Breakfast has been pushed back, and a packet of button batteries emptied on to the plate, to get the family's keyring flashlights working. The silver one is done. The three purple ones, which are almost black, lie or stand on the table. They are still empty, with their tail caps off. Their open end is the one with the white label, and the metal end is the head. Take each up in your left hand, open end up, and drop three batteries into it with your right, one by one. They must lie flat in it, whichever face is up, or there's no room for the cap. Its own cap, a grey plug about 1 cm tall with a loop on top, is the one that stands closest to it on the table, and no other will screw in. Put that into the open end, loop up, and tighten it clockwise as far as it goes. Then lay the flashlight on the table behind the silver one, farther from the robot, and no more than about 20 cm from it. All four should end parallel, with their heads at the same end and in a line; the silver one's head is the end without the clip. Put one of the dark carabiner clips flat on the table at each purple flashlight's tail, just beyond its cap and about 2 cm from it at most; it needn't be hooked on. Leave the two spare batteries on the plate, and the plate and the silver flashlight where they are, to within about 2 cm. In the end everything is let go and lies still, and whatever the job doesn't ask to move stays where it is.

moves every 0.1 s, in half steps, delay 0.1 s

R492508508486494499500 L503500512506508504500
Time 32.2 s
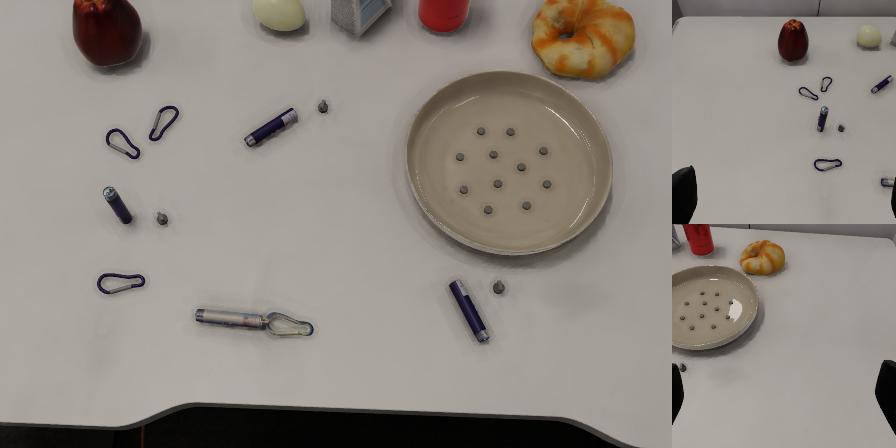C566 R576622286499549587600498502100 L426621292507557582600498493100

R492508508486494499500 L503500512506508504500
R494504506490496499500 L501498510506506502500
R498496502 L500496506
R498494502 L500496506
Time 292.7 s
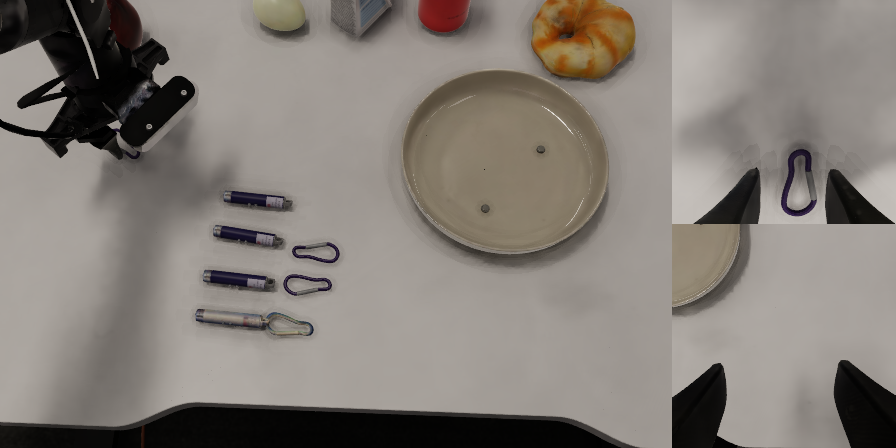C566 R577634307500587549600500499056 L444677358499600500437499423032

L501540486494498498500
L501542484
L501530486
L501520488
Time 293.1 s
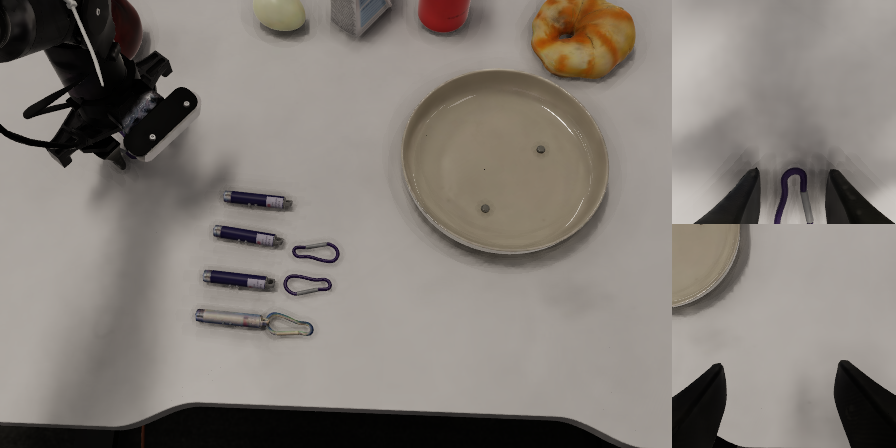C566 R577634307501587549600500499056 L444681357499600499436498423032

L501516490498496498468
L501516490498496498468
L499514486496498500482
L499514486494498500488
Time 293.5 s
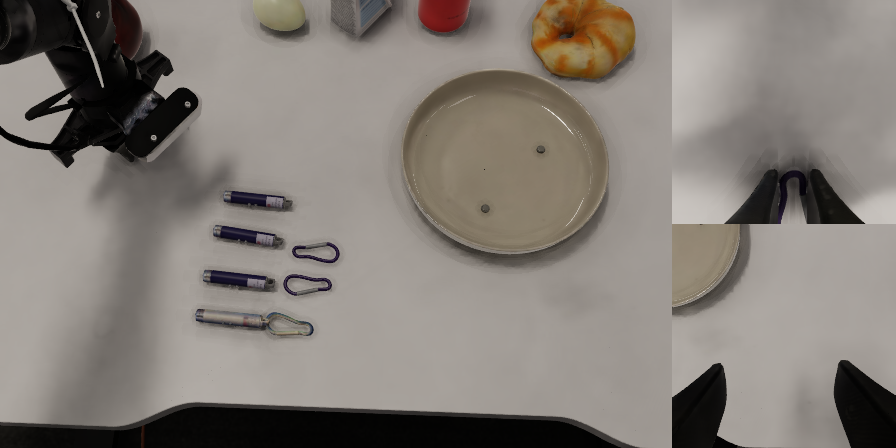C566 R577634307501587549600500499056 L444681358499600500436500423013

L499514484494498500488
L499514486494498500488
L503492486
L507470484
L539450476494488500490
L568430470494478500490
L591442471496470500490
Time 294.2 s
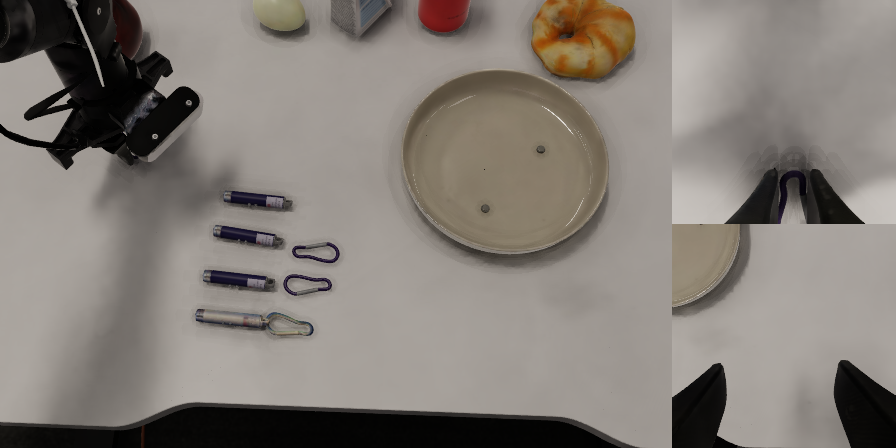C566 R577634307501587549600500499056 L447677355499600497440497420013

L597460475498466500490
L587478477500466500490
L585484477500464500490
L587488477500464502490
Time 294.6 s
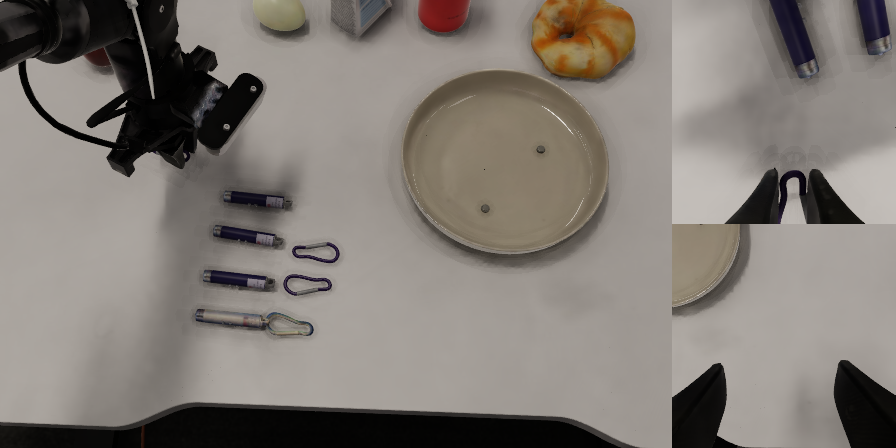C566 R577634307501587549600500499056 L462673351499600496455496411013

L581490478500466502490
L583492477500466502490
L583494477500466502490
L575494480500468502490
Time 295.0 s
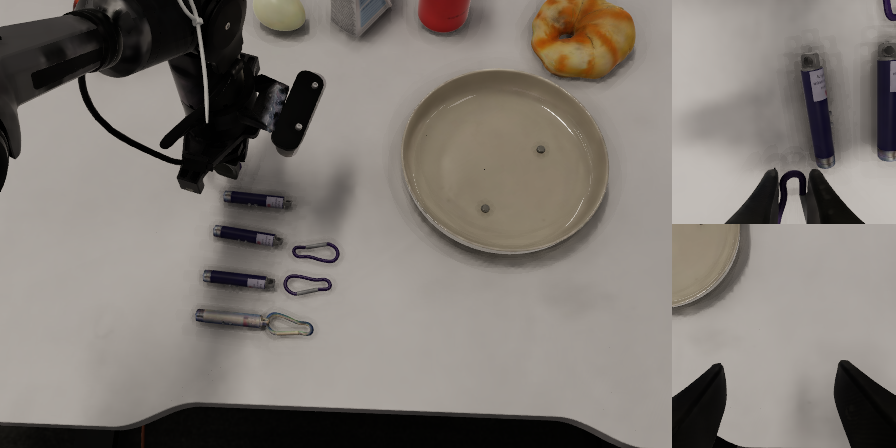C566 R577634307501587549600500499056 L475673347498600496473496404013

L577494478502466502490
L575494478502468502490
L571494480502470502490
L547492487502480500490
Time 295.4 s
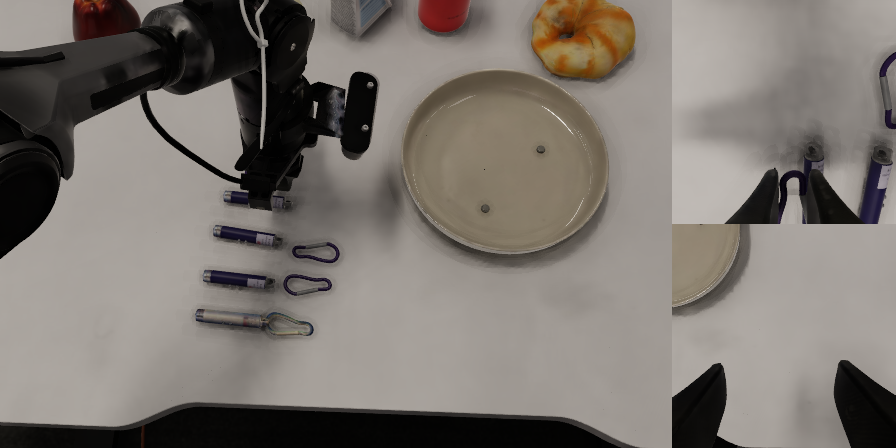C566 R577634307501587549600500499056 L486673344498600497488497401013

L538496490502484500490
L534498492502486500490
L536500492502488500490
L534500494502490500490
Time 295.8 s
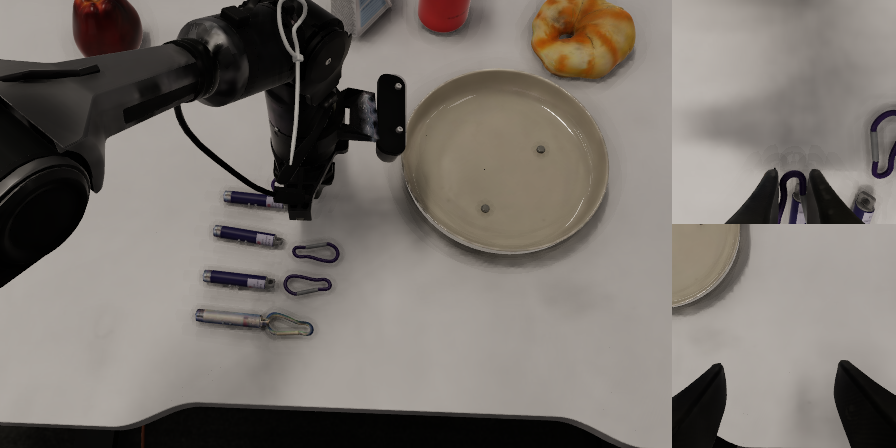C566 R577634307501587549600500499056 L492674342498600497497497400013

L530498494502492500490
L522496497502494500490
L518498497
L516502497
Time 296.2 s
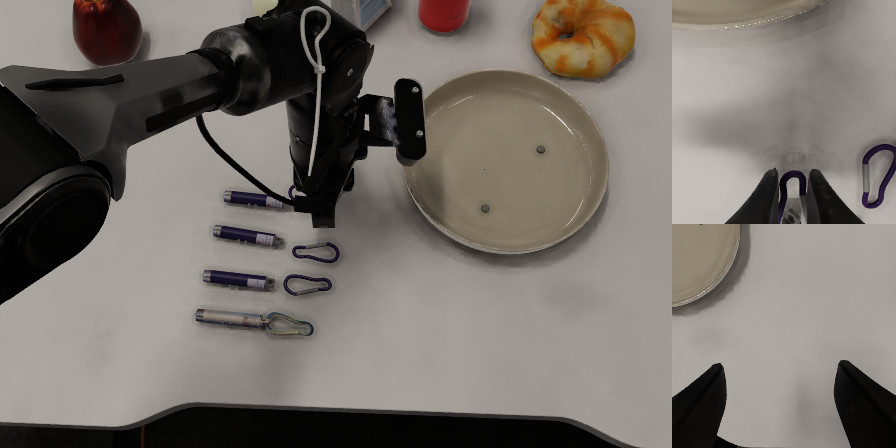C566 R577634307501587549600500499056 L496675341499600498502498400013

L518504499
L518502499
L516498501
L512494503
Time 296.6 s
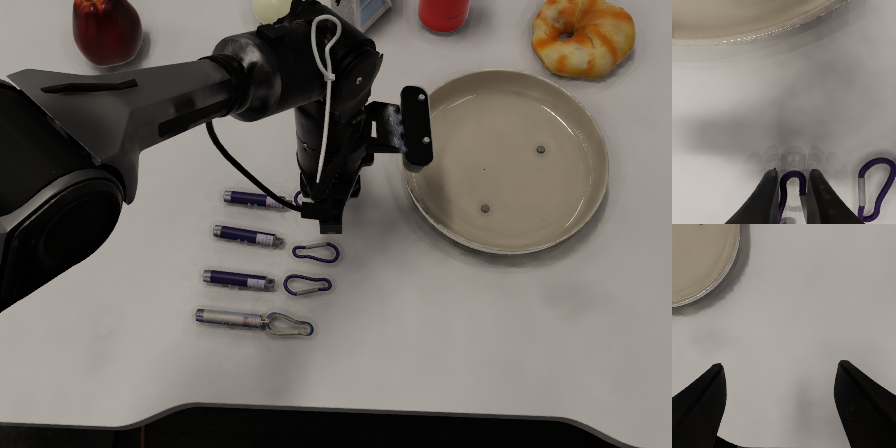C566 R577634307501587549600500499056 L497677340498600497502497400013

L510492505
L510492505
L510492503
L510492503
L506494504
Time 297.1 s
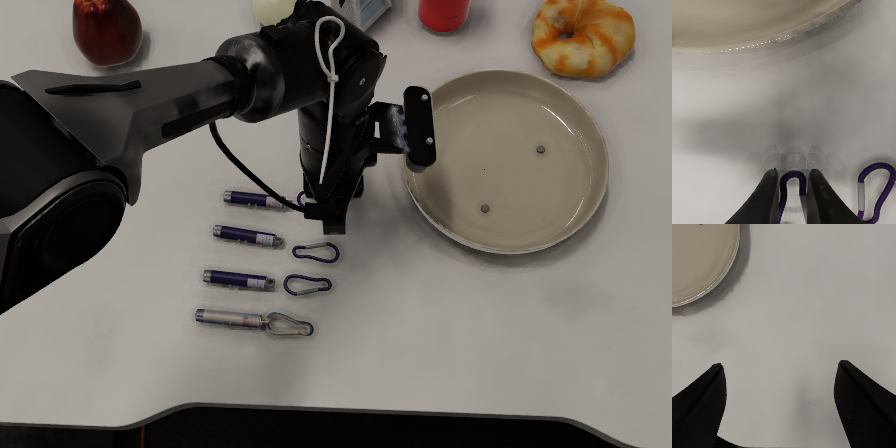C566 R577634307501587549600500499056 L498676341498600498502498400013

L504496502
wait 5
L496516500
L492534500
L494540500
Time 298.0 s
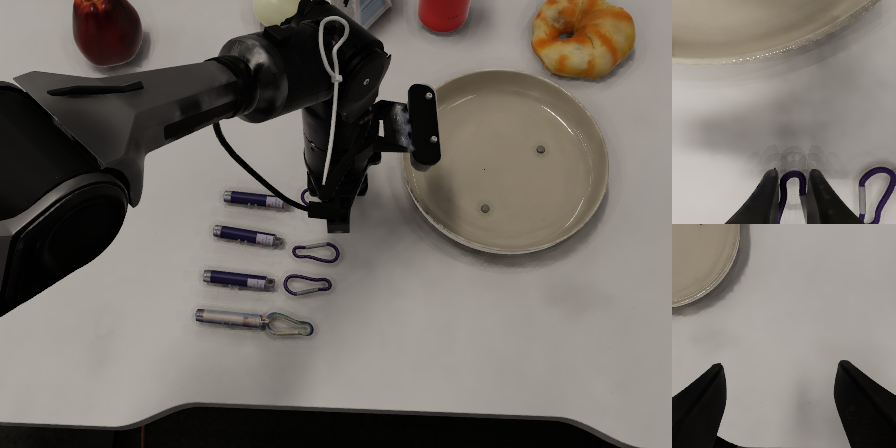C566 R577634307501587549600500499056 L498677341498600498502498400013

L492540500
L494526500
L494514502
L494508502500500500514
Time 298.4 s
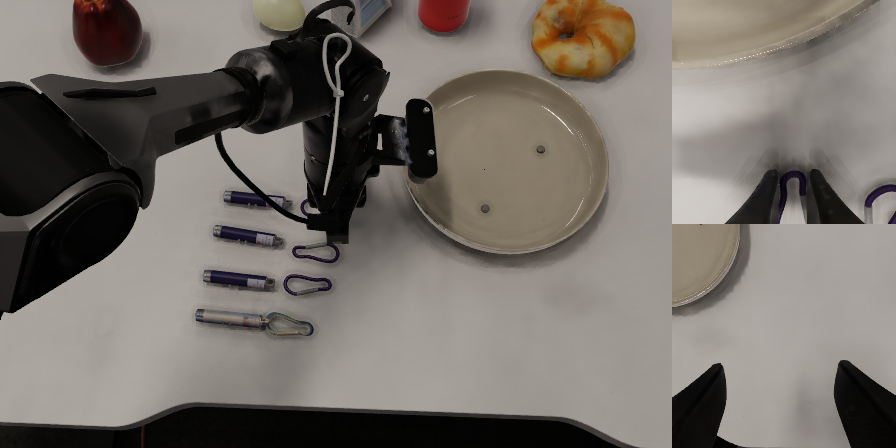C566 R577634307501587549600500499056 L498681340498600498502498400013

L494510502500500500510
L494508502500500500507
L494508502
L496508500
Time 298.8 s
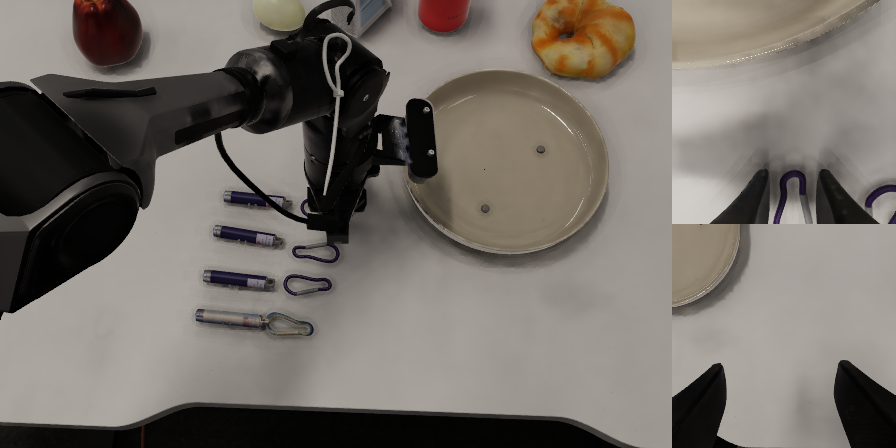C566 R577634307501587549600500499056 L498681340498600498502498400022

L496508500
L496482500
L496458500
L478422495498492502500
L459386490498484502500
L439394483500474500507
L425420476498468500507
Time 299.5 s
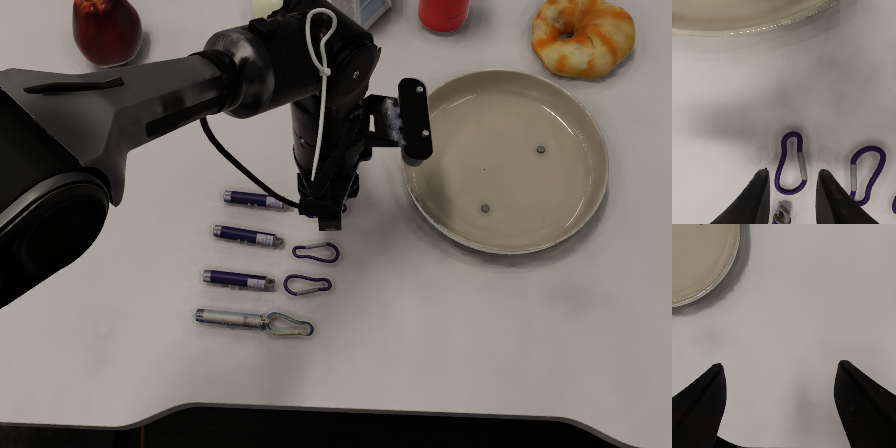C566 R577634307501587549600500499056 L494668340499600499508499400024

L420448472498466500500
L418458472498464500505
L420458472500462498500
L431460478502466496500
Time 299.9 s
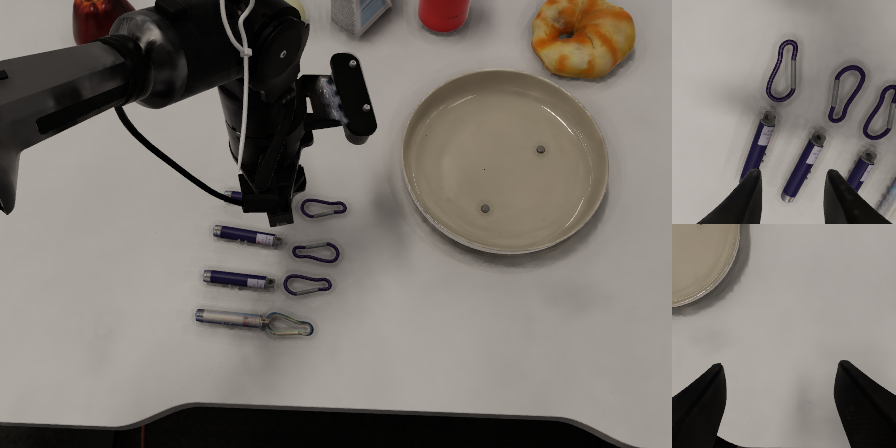C566 R577634307501587549600500499056 L480661335497600497526498404032

L433460480504464494500
L433460480506462494500
L443466483506466494500
L443466481508462492507
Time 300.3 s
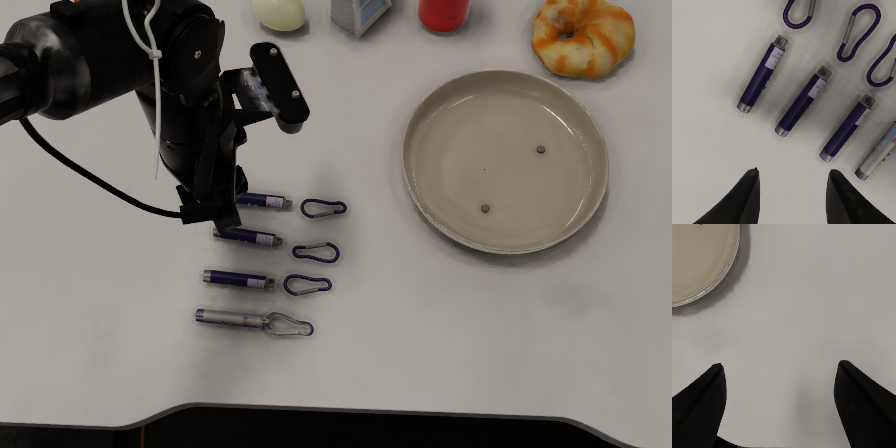C566 R577634307501587549600500499056 L468656331499600499544499410032

L437464479509460489507
L451470485508466492500
L447468485509464489500
L441466483511460489500
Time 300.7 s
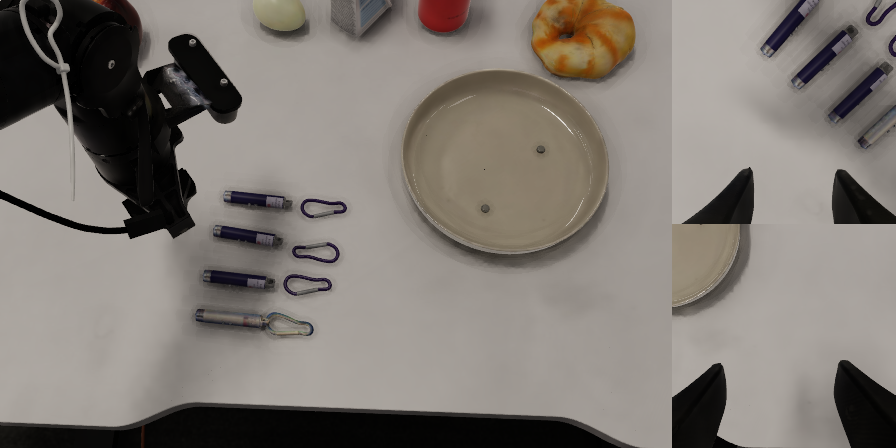C566 R577634307501587549600500499056 L459653329501600502558501419039

L455472486510468491500
L455472486512466491507
L449470485513462489507
L437466481517456487506
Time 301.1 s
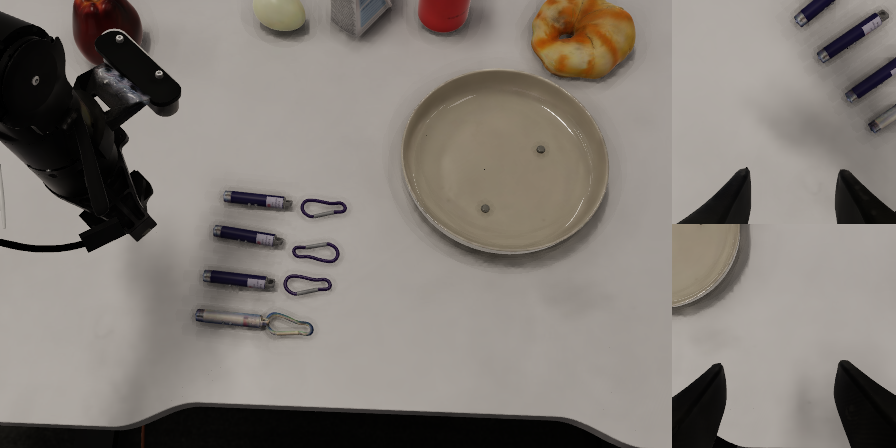C566 R577634307501587549600500499056 L451649326504600508572503431043

L435464482519452487500
L437466481519452487505
L439466483519452487500
L441468485521452487500
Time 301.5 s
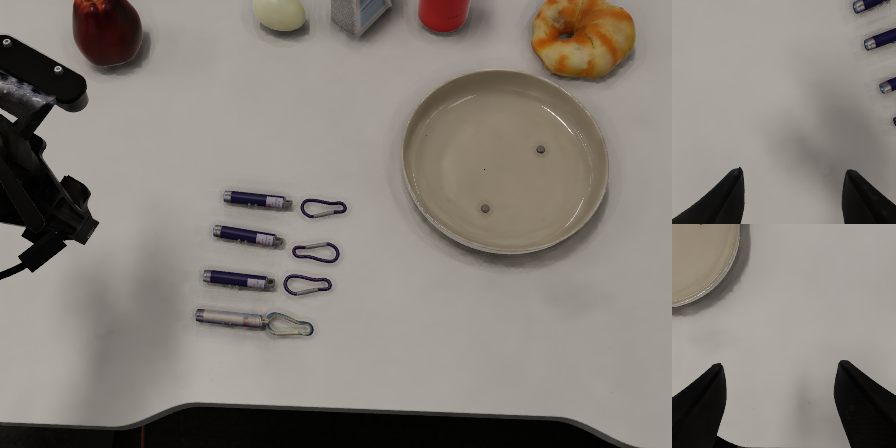C566 R577634307501587549600500499056 L438644322505598521589505455051

L443468485521454489500
L445470485523454489505
L447470485523454489505
L466478492518468491500
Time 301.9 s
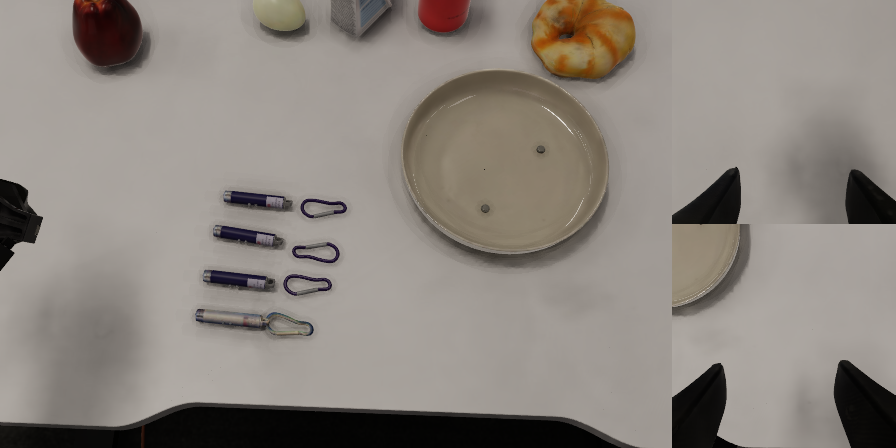C566 R577634307501587549600500499056 L428640319502594533598505479055

L470478494516470493500
L472480494516472493500
L470480494516472493500
L480484495512480495500
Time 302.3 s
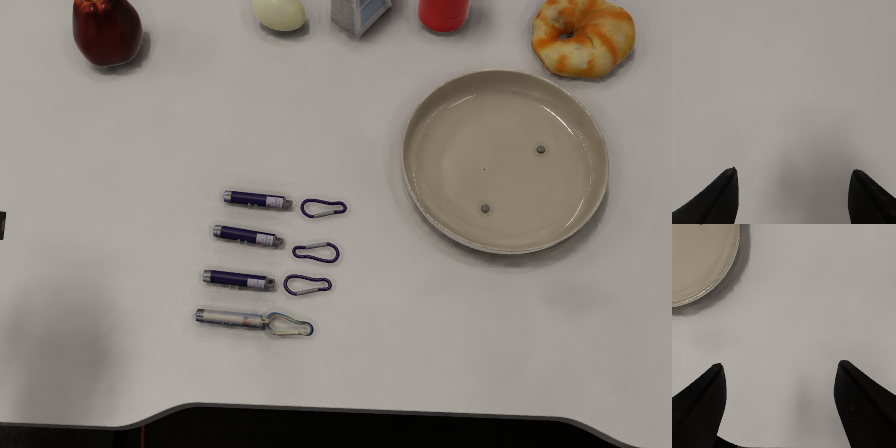C566 R577634307501587549600500499056 L422638318499592539600503495055

L484484497512482495505
L486484499510484495505
L484486499510484495500
L486486499510484495500
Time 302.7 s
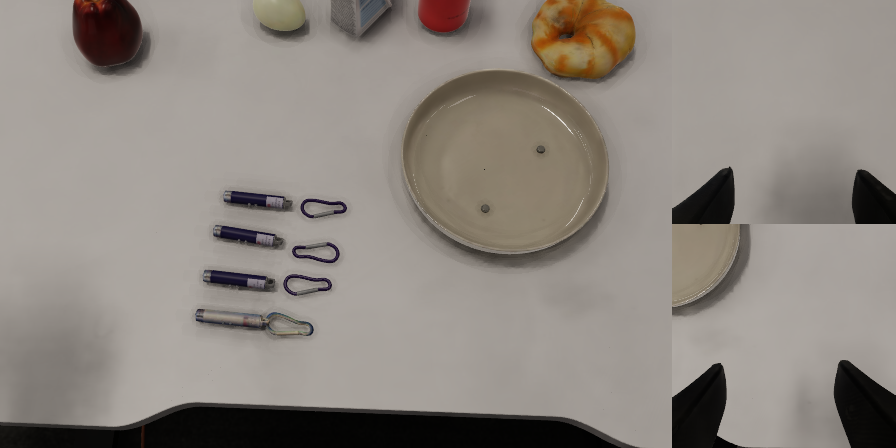C566 R577634307501587549600500499056 L419636317496590543600503503060

L488486497510484495500
L488486497512484495500
L490486499510488497500
L494488500508492498500
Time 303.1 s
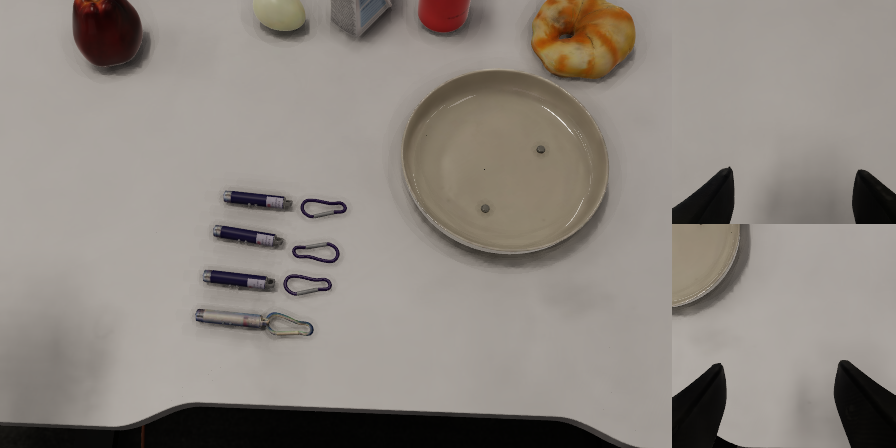C566 R577634307501587549600500499056 L417636316494589545599501510060

L498490502506496498500
L500492504
L502492504
L502492504
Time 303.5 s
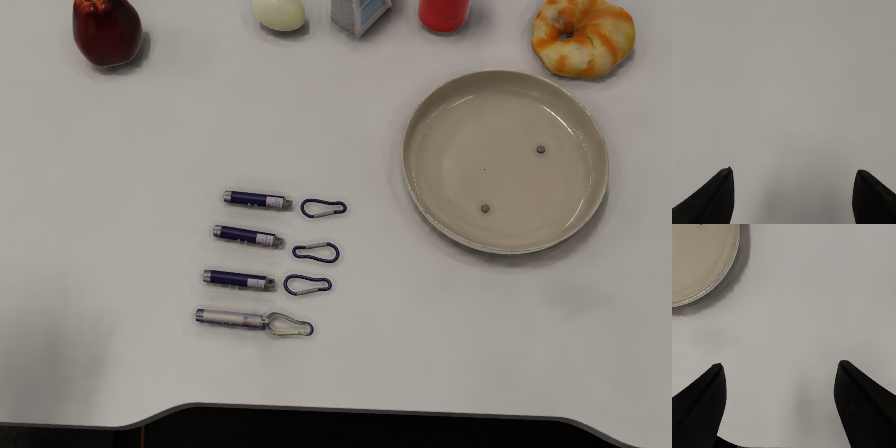C566 R577634307501587549600500499056 L416635316493589546599501512060

L502492502
L502494502
L502494502
hold
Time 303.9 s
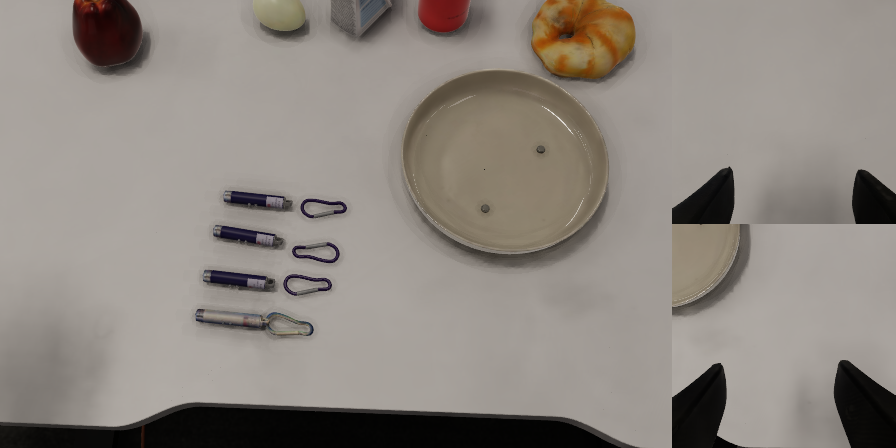C566 R577634307501587549600500499056 L417635316494588547599500513060

hold
hold
hold
hold
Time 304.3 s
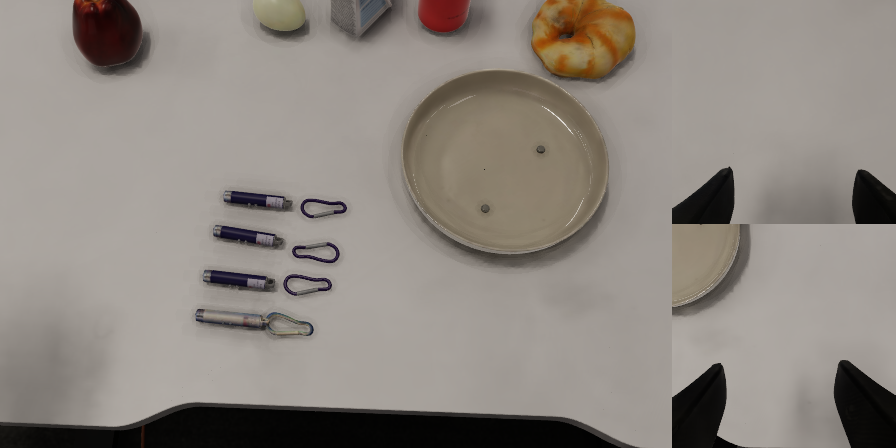C566 R577634307501587549600500499056 L417635316494588547599500513060

hold
hold
hold
hold
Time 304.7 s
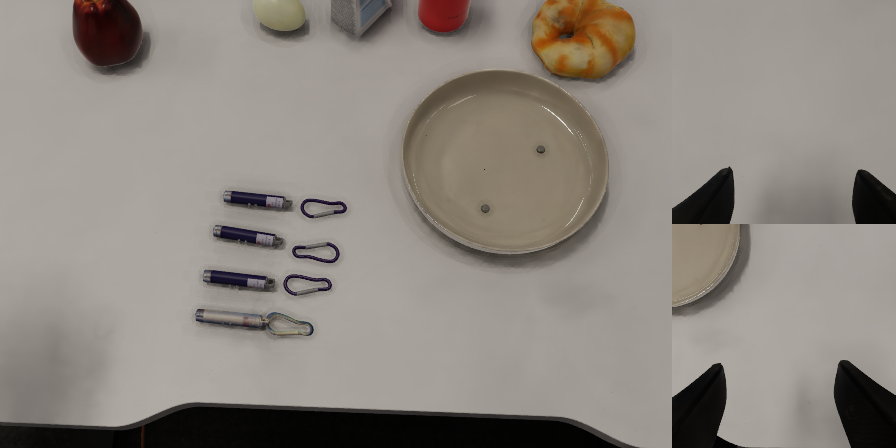C566 R577634307501587549600500499056 L417635316494588547599500513060

hold
hold
hold
hold
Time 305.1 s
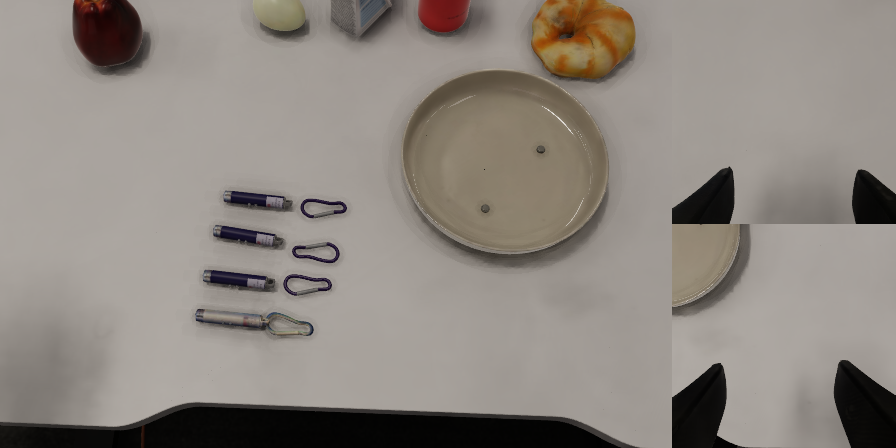C566 R577634307501587549600500499056 L417634316494588548599500513060

done
